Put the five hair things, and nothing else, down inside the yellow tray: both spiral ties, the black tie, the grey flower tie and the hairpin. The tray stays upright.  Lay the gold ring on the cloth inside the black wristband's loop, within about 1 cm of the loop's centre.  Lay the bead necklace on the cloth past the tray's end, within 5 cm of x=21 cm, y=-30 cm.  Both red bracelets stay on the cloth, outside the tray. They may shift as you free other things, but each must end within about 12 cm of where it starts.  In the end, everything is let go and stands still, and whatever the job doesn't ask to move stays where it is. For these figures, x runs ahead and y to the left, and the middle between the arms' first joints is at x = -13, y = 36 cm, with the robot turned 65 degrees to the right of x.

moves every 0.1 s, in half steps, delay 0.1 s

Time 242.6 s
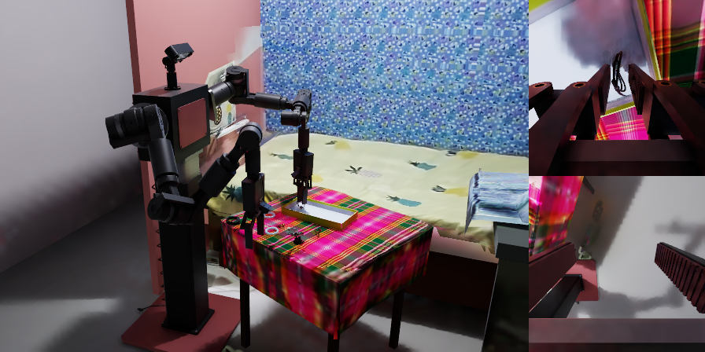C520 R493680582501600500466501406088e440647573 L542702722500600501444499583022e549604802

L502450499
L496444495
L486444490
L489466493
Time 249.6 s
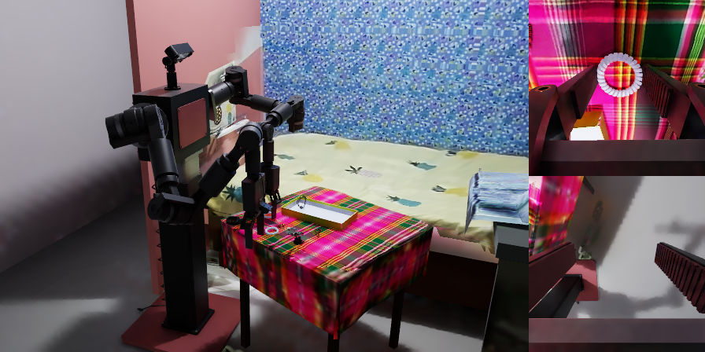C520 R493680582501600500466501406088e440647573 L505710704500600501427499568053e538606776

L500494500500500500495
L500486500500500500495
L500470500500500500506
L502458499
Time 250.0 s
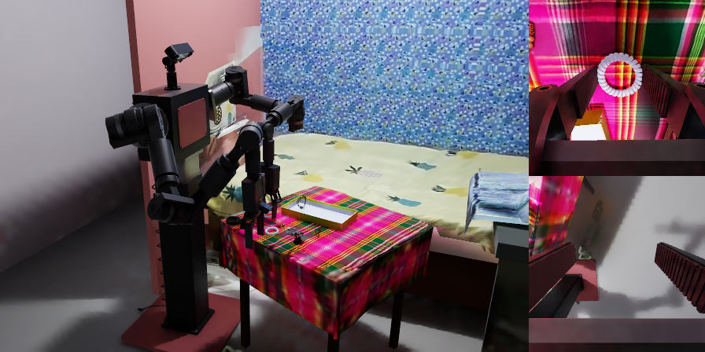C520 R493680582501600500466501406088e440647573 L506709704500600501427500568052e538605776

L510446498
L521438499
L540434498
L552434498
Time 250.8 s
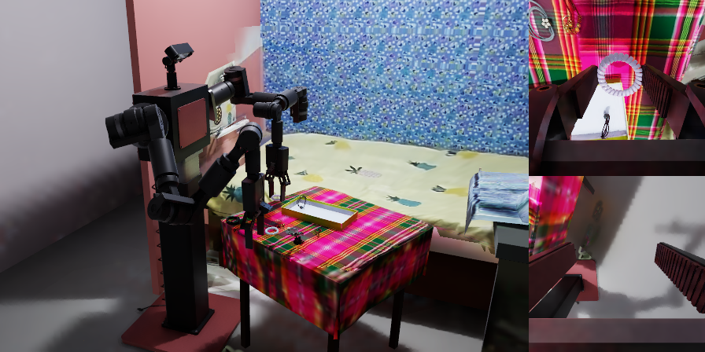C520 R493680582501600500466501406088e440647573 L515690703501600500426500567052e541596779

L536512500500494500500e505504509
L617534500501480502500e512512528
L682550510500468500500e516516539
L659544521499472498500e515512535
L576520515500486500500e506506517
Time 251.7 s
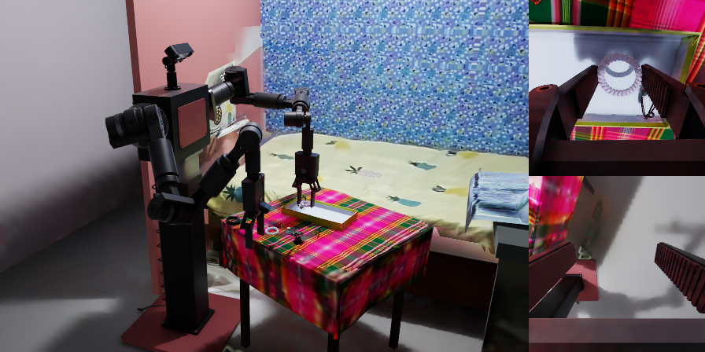C520 R493680582501600500466501406088e440647573 L545699706500600500416500554052e544599785

L499508498
L499516498
L500518500
L500516500
L500514500
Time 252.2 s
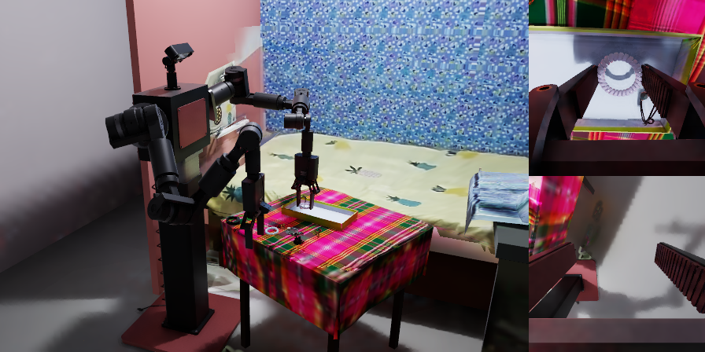C520 R493680582501600500466501406088e440647573 L544701705499600500416499554052e544600785

L500514500
L500514500
L500512500
L500510500
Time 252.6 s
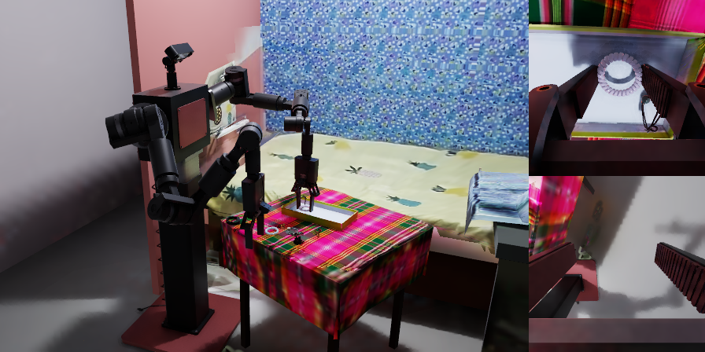C520 R493680582501600500466501406088e440647573 L544704705499600500416499554052e544601785

L500510500
L500508500
L500508500
L500506500
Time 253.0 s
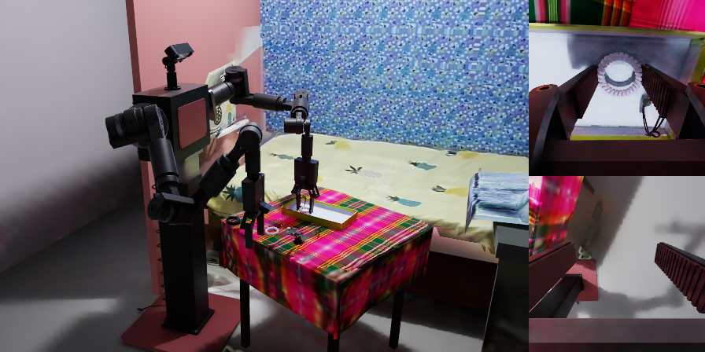C520 R493680582501600500466501406088e440647573 L544706705499600500416499554052e543602785

L500506500
L500506500
L500506500
L502504499
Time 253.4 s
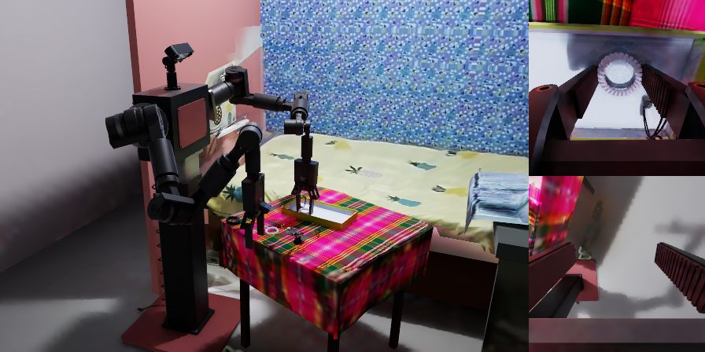C520 R493680582501600500466501406088e440647573 L544707705499600500416499554052e543603785

L500504500
L500506500
L500506500
L500504500
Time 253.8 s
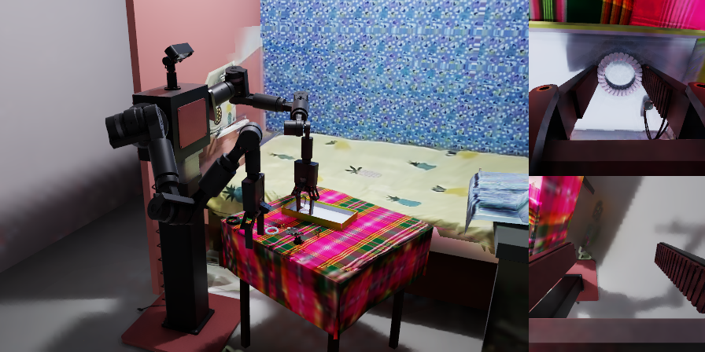C520 R493680582501600500466501406088e440647573 L544708705499600500416499554052e543603785

L500504500
L500504500
L500506500
L502504499
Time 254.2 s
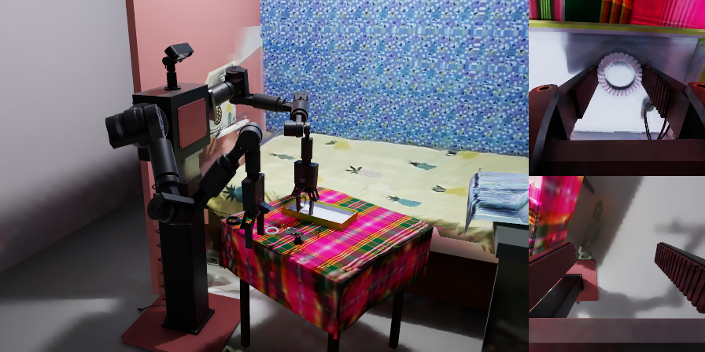C520 R493680582501600500466501406088e440647573 L544709705499600500416499554052e543603785

hold
hold
hold
hold
L500500500501500497514
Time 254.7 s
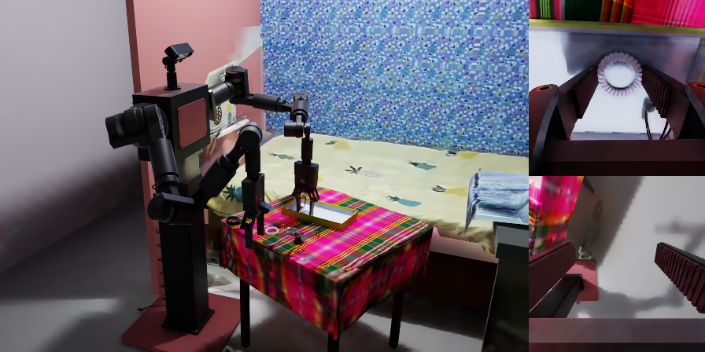C520 R493680582501600500466501406088e440647573 L544709705499600500416499554052e543604785

L500500500501500497513
L500500500500500500510
hold
hold
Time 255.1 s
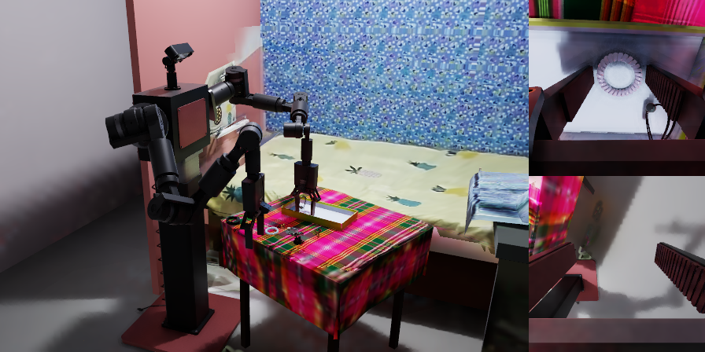C520 R493680582501600500466501406088e440647573 L544710705500600501416500554063e543604784

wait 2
L500492500
L500482500
L500464500
L500450500
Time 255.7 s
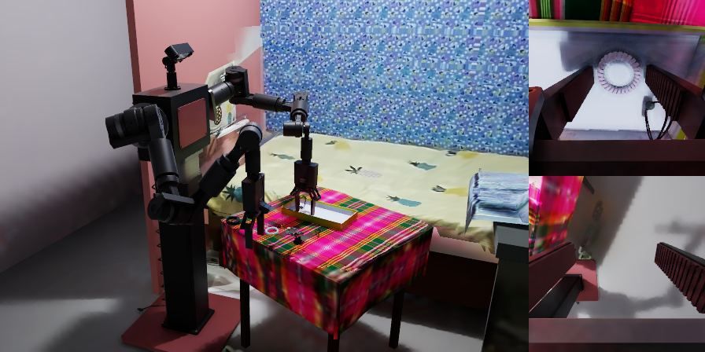C520 R493680582501600500466501406088e440647573 L544708706500600501416500554063e543603784

L495448493
L493452488
L485454478
L479454471
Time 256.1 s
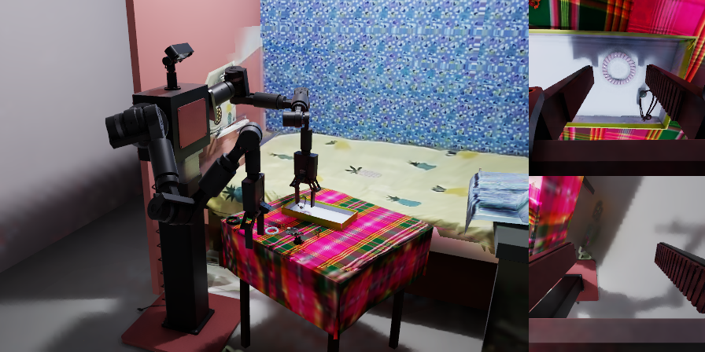C520 R493680582501600500466501406088e440647573 L543697704500600501416500554063e543598784

L484472480
L495492493
hold
hold
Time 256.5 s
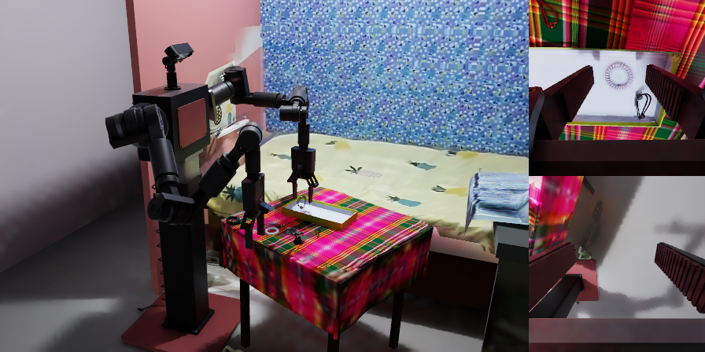C520 R493680582501600500466501406088e440647573 L541692701501600500416500554063e541595780

hold
L492502484e492502484
L465508445e469508445
L428514403e438516405
L397520380e410520382
L382522385e397520386
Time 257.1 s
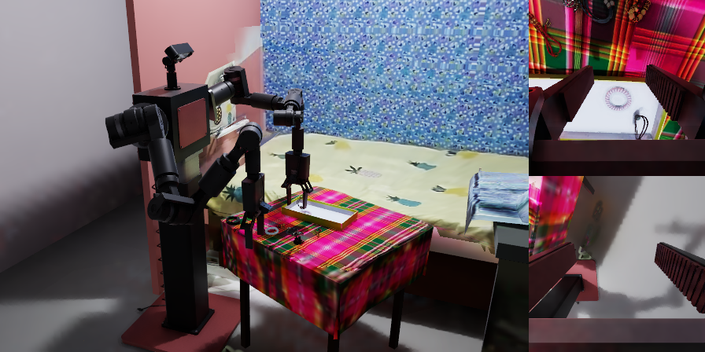C520 R493680582501600500466501406088e440647573 L532695688500600501415500553063e533598768

L388520409e401518410
L426512444e433512445
L464506477e470506477
L492500495
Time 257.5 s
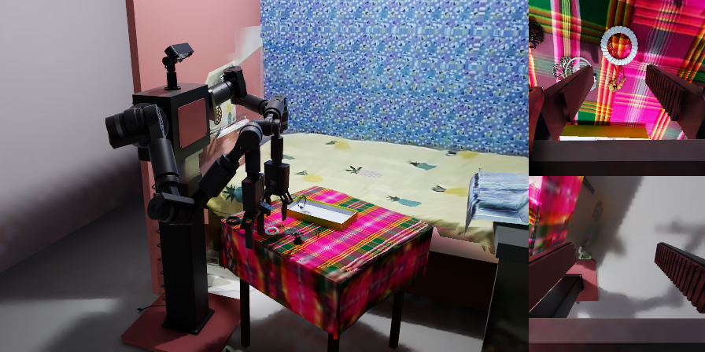C520 R493680582501600500466501406088e440647573 L513698672500600501416499554063e517601752

L500500500
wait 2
L496504495500498500509
L492508490501496502509
L489512487501494502508
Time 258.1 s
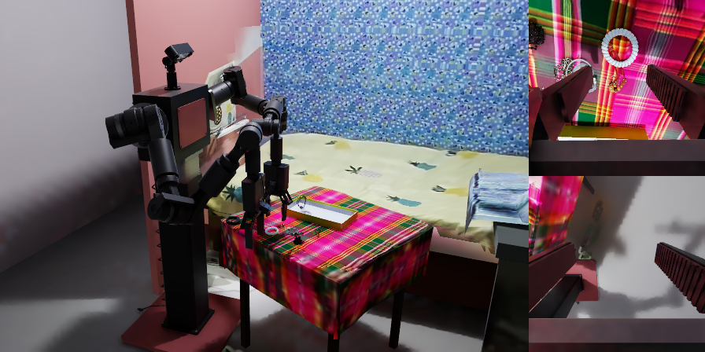C520 R493680582501600500466501406088e440647573 L513698671500600501415499553067e516601751

L489512487498492501500
L489510487498494501500
L490512491
L490514491
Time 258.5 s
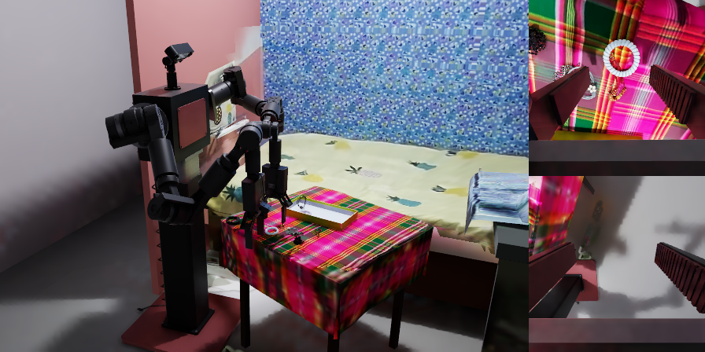C520 R493680582501600500466501406088e440647573 L511700669499600500413499549071e513602749

L492514490e478496487
L493514492e480494486
L499508496
L497508499
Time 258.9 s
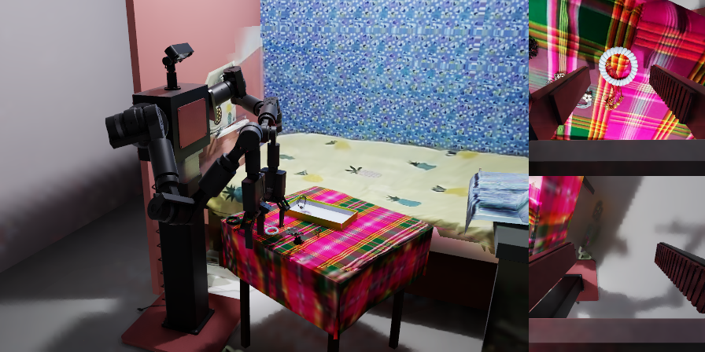C520 R493680582501600500466501406088e440647573 L509703667499600500413499548071e509602747

L497510497
L499512496
L499510498
L497510499
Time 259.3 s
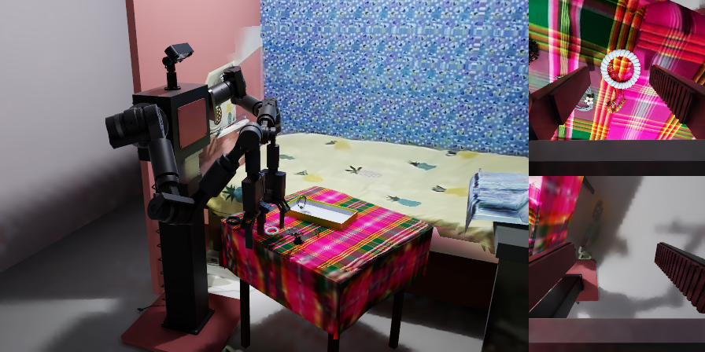C520 R493680582501600500466501406088e440647573 L509705666499600500413500549071e508603746

L497508499e492494495
L498506501e494492494
L503506501
L502506499
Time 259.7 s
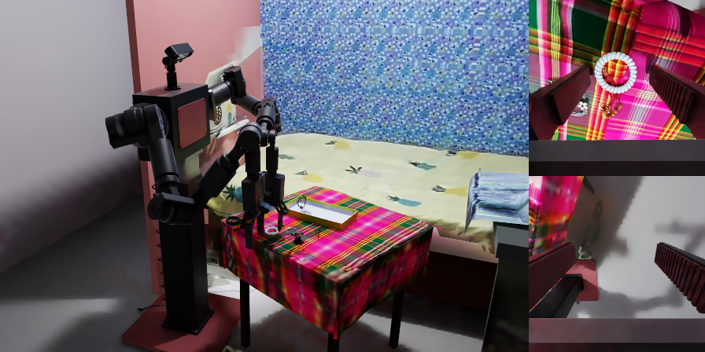C520 R493680582501600500466501406088e440647573 L508707666498600500413498549071e507603745

L500506500
L500506500
L500506500
L498506501
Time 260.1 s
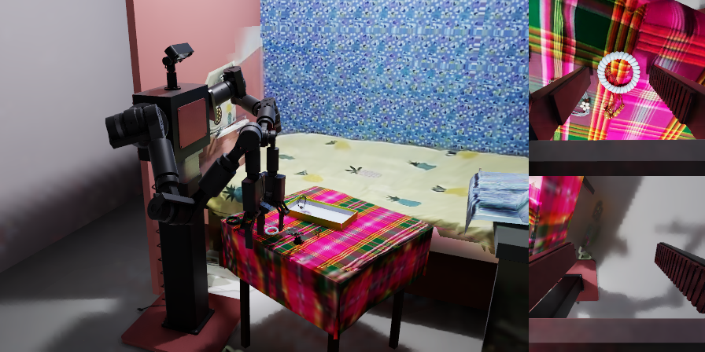C520 R493680582501600500466501406088e440647573 L508707666499600500413499548071e507603745

L500506500e492492495
L500506500e492492495
L504504501
L502504499
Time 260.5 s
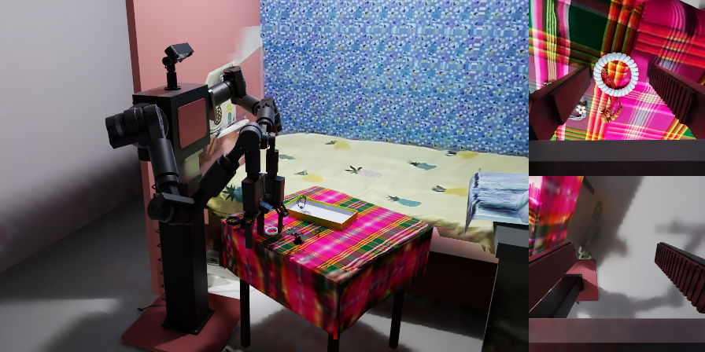C520 R493680582501600500466501406088e440647573 L508709666498600500413498548071e506603745

L500506500
L500506500
L500506500
L500504500
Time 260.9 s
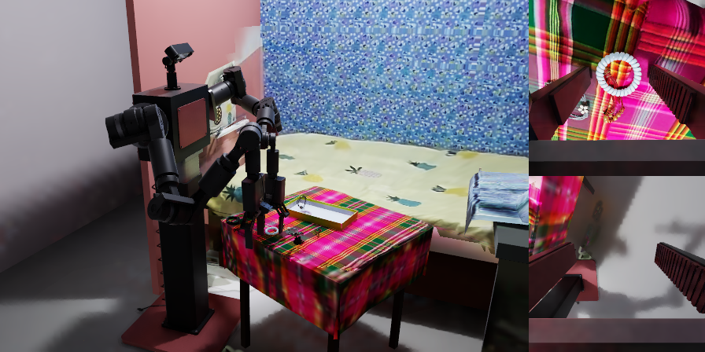C520 R493680582501600500466501406088e440647573 L508709666499600500413499548071e506603745

hold
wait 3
L498500501500500500495
L500500500500500500495
L500500500500500500495
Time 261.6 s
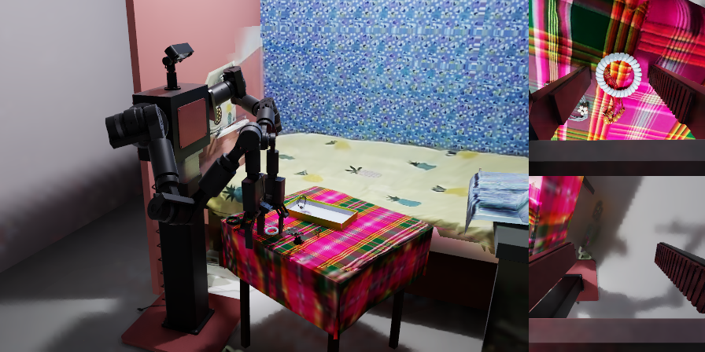C520 R493680582501600500466501406088e440647573 L508710666499600500413499549069e506603745

L498500501500500500492
L500500500500500500492
L500500500500500500492
L500500500500500500492
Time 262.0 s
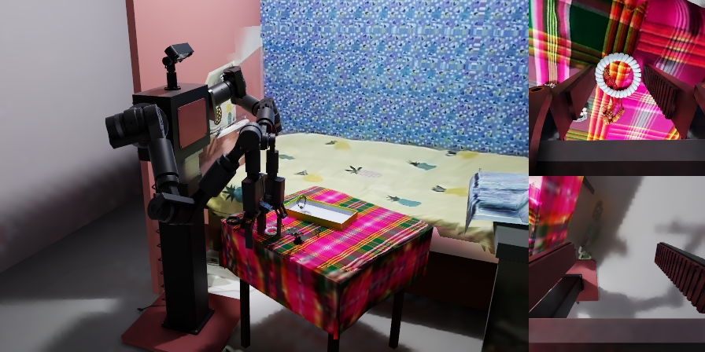C520 R493680582501600500466501406088e440647573 L508710666499600500413499549057e506603745

L500500500500500500492
L500500500500500500492
L500500500500500500492
L500500500500500500495
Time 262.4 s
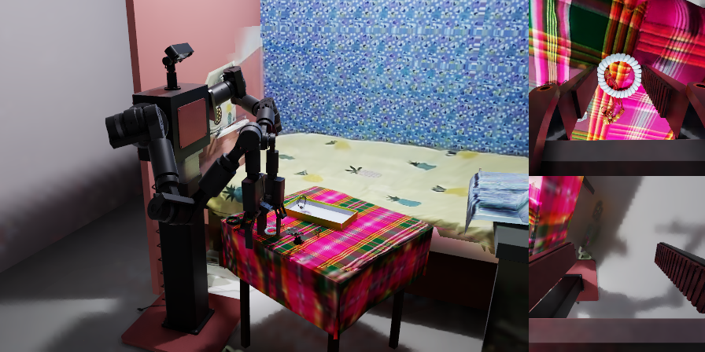C520 R493680582501600500466501406088e440647573 L508710666499600500413499549052e506603745

L500500500500500500495
L500494500500500500506
L502486499
L499470498
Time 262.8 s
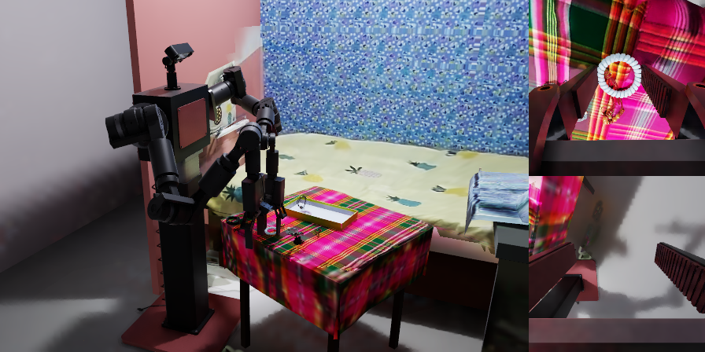C520 R493680582501600500466501406088e440647573 L508710666499600500413499549051e506602745

L500458500
L510446505
L517436511
L531434521
